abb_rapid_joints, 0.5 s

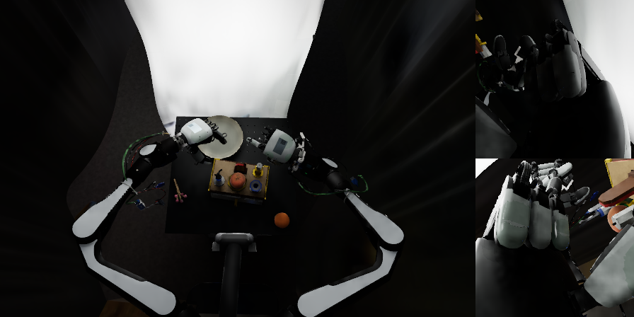R joints -27 -62 78 -45 55 -38, 501 -70 175, 0 67 -74, -38 -69 -62, 87, tips 37 127 70, 40 15 82, 23 76 1, 39 72 -12, 53 71 -25. L joints 19 -60 81 62 -30 -21, 495 92 158, -38 -75 -54, 79 -57 24, 70, tips 31 -120 78, 34 -26 88, 15 -76 10, 30 -76 -4, 44 -76 -15. Camera 64 6 1184, 37 0 -93, 3 -100 1
T_ROB_R: MoveAbsJ [-26.5,-61.7,78.0,-44.9,54.8,-37.5], vmax, fine, tool0;
T_ROB_R: g_MoveTo 87.0;
T_ROB_R: Set_thumb [36.9,127.0,69.5];
T_ROB_R: Set_index [39.6,14.9,82.0];
T_ROB_R: Set_middle [23.1,75.8,0.5];
T_ROB_R: Set_ring [38.8,72.2,-11.8];
T_ROB_R: Set_little [53.2,71.1,-24.9];
T_ROB_L: MoveAbsJ [18.9,-60.2,80.9,61.8,-30.5,-20.6], vmax, fine, tool0;
T_ROB_L: g_MoveTo 70.3;
T_ROB_L: Set_thumb [30.8,-119.8,77.7];
T_ROB_L: Set_index [34.2,-26.5,87.9];
T_ROB_L: Set_middle [14.8,-76.4,9.9];
T_ROB_L: Set_ring [30.4,-76.2,-3.8];
T_ROB_L: Set_little [43.9,-76.4,-14.8];

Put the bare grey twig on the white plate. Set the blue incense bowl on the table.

T_ROB_R: MoveAbsJ [-16.0,-50.7,61.1,-85.1,59.2,-48.1], vmax, fine, tool0;
T_ROB_R: g_MoveTo 70.7;
T_ROB_R: Set_thumb [38.1,120.3,70.0];
T_ROB_R: Set_index [41.1,22.1,81.7];
T_ROB_L: MoveAbsJ [2.7,-56.7,72.7,116.3,-36.3,-60.4], vmax, fine, tool0;
T_ROB_L: g_MoveTo 38.9;
T_ROB_L: Set_thumb [32.8,-107.2,76.8];
T_ROB_L: Set_index [35.8,-39.7,85.5];
